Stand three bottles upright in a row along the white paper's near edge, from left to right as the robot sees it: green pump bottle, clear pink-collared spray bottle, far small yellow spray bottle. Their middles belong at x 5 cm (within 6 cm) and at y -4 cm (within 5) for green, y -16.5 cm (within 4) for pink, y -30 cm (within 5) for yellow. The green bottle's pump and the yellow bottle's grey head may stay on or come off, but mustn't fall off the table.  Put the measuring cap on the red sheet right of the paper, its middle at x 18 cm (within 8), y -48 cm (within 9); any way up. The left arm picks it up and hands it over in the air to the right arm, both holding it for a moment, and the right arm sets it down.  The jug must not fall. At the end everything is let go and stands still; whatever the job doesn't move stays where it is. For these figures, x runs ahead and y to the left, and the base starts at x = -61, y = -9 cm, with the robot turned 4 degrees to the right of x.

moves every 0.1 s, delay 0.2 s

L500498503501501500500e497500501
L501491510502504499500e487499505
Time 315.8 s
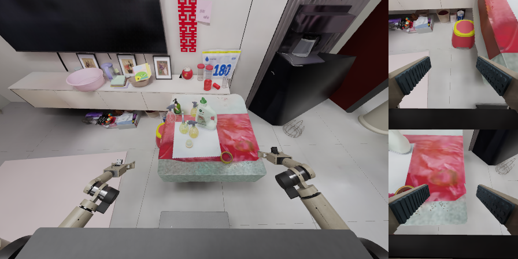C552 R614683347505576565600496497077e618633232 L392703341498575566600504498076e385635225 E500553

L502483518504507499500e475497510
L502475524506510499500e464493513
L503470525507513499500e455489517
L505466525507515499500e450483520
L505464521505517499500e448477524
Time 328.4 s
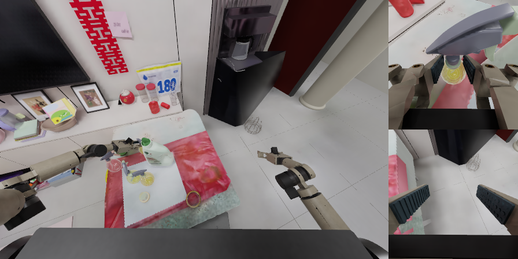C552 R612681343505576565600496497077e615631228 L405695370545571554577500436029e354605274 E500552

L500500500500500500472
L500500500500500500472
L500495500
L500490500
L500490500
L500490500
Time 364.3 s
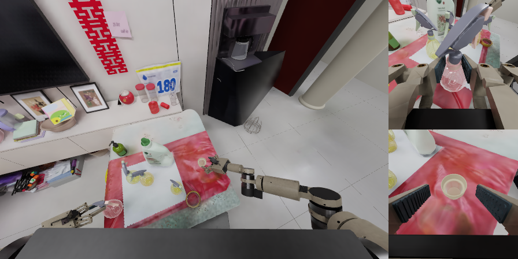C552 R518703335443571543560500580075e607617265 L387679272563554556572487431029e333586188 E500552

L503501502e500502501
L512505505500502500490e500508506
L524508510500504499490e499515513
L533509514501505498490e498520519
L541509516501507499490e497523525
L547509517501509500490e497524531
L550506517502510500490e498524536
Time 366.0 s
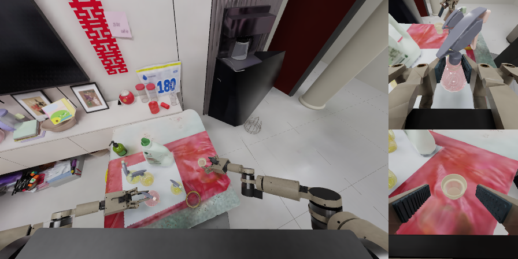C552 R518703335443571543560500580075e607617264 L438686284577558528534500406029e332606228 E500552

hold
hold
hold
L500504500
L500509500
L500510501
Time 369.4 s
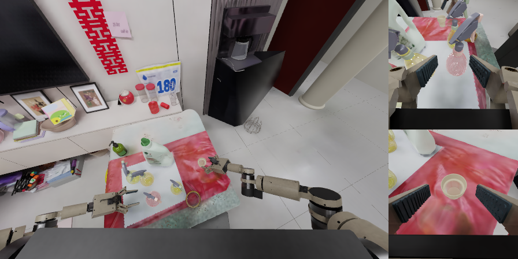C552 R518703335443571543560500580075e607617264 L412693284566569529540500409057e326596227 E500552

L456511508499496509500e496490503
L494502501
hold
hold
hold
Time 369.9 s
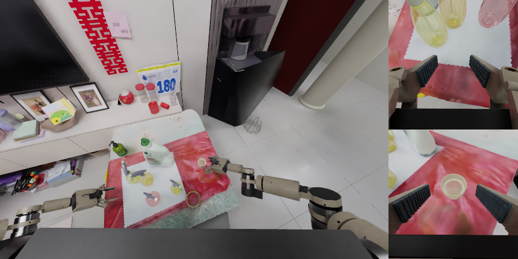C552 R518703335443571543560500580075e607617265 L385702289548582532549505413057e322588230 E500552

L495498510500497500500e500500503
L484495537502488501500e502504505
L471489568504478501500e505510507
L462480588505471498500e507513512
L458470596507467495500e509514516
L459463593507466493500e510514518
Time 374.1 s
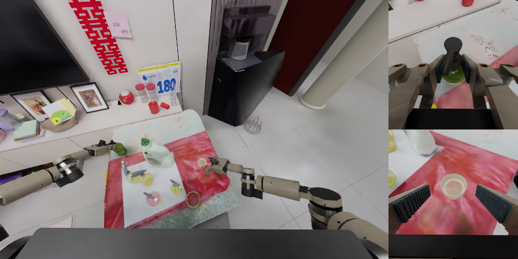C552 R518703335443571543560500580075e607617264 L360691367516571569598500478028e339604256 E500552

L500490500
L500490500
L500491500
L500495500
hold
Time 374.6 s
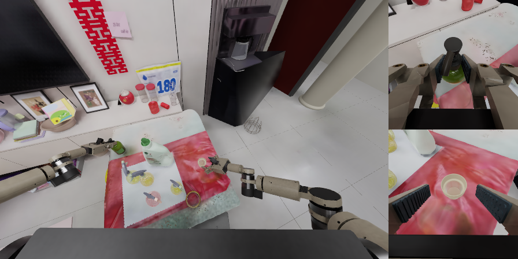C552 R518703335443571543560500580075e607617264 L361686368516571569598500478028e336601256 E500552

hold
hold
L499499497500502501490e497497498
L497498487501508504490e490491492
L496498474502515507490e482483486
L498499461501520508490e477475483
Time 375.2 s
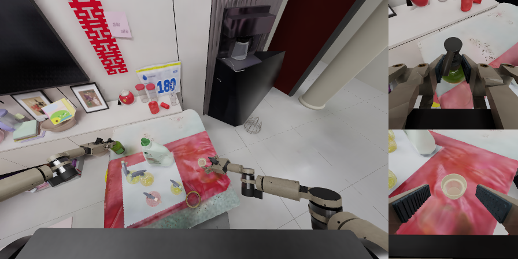C552 R518703335444571543560500580075e607617264 L360685365518571569596502472028e333597254 E500552

L504499448500526508490e475466483
L512500436498530507490e477461486
L520498426495532505490e480456493
L524497419493532503490e485456498
L525497419492530501490e491461504
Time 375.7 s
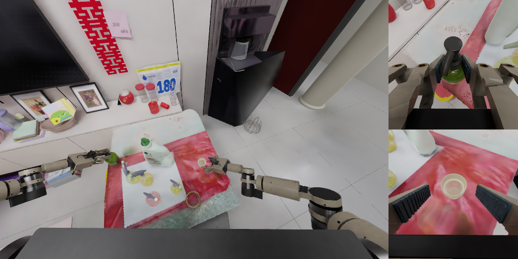C552 R518703335443571543560500580075e607617265 L366684334542575552568512428028e322581248 E500552

L523495426492526499490e496467508
L517494442493519498490e499475508
L508496465495511499490e500486506
L502498488498504500490e500495502
hold
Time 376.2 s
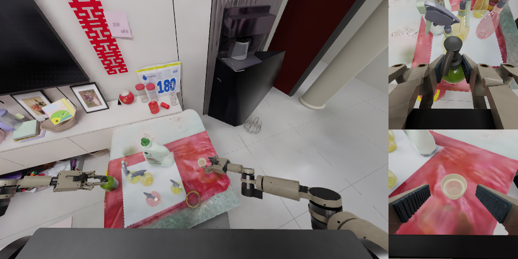C552 R518703335443571543560500580075e607617264 L376681300559578520531500405028e319565250 E500552

hold
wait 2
L513506491500501498490e500509495
L544518469500503495490e500529484
L571523450500503493490e502545469
L578515447501501492490e505549456
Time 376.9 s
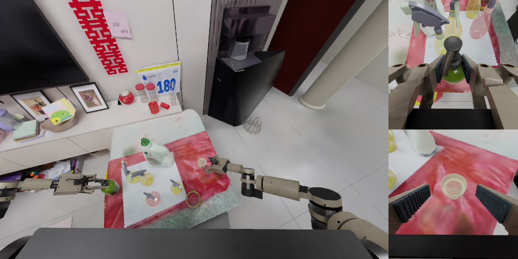C552 R518703335443571543560500580075e607617265 L385685293562577518528499404028e319569245 E500552

L562504458503499494490e507539454
L536498476502498497490e506522467
L513498491e503508487
L502500499
hold
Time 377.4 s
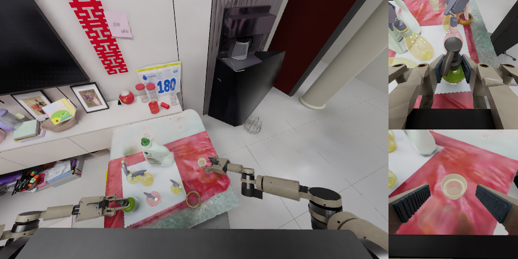C552 R517703335443571542560500580075e607617265 L411688274568571520529500404028e321586230 E500552

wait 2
L500505500
L500510500
L500509501
L500508502
L500508501
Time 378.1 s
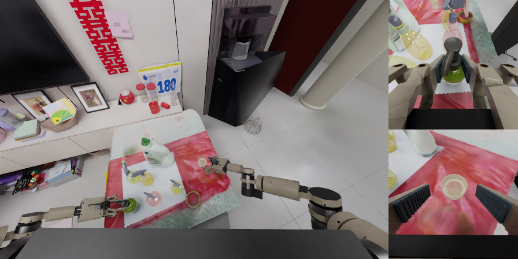C552 R518703335443571543560500580075e607617264 L411691274568571520529500404028e322589229 E500552

L500506501
L501503501501500500531
L501500501501500500531
L500500500500500500526
L500500500500500500509
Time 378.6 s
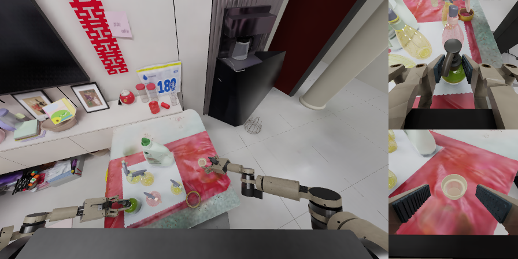C552 R518703335443571543560500580075e607617264 L411694275568571521529500404049e323591228 E500552

hold
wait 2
L496496499
L493492498
L492492497
L492491497
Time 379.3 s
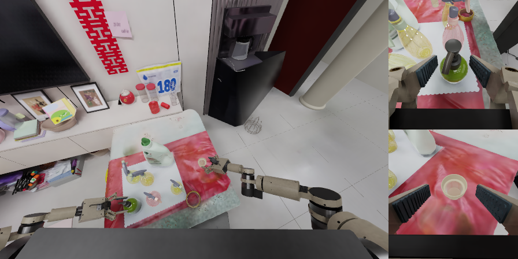C552 R518703335443571543560500580075e607617264 L409692274568571521529500404057e322589228 E500552

L492491497
L491492496
L491491496
L492491496
L492492496
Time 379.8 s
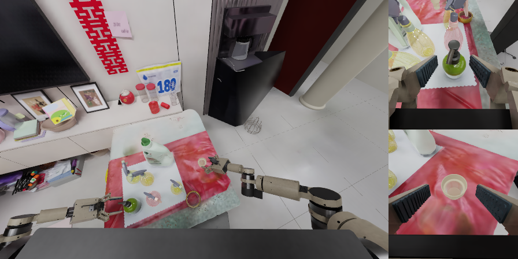C552 R518703335443571543560500580075e607617265 L405687273568571521529501404057e320583226 E500552

L492492496
L493492496
L493493496
L496497497
hold
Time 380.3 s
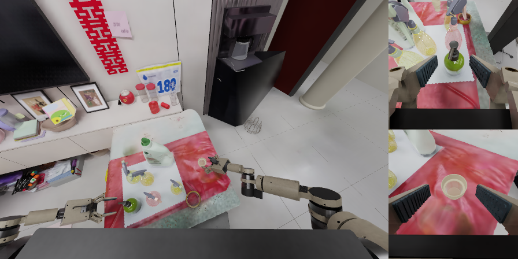C552 R518703335443571543560500580075e607617265 L400682272568571521529501404057e319577224 E500552

hold
hold
hold
hold
hold
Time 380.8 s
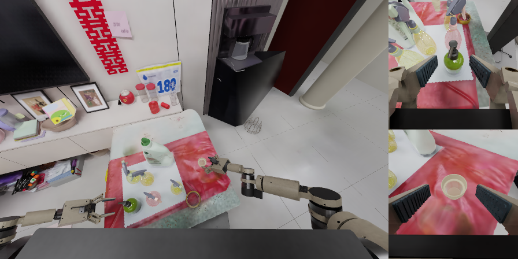C552 R518703335443571543560500580075e607617265 L400682271568571521529500404057e318577223 E500552

hold
hold
hold
hold
hold
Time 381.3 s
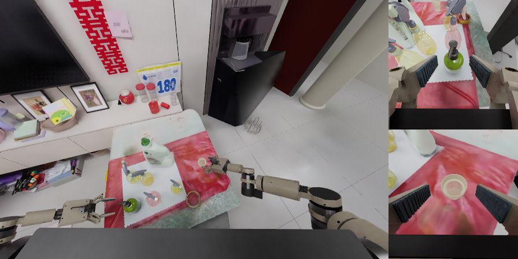C552 R518703335443571543560500580075e607617265 L400682271568571521529500404057e318577223 E500552

hold
hold
hold
hold
hold
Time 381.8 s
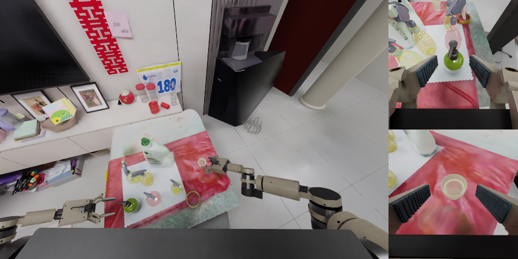C552 R518703335443571543560500580075e607617265 L400682271568571521529500404057e318577223 E500552

done
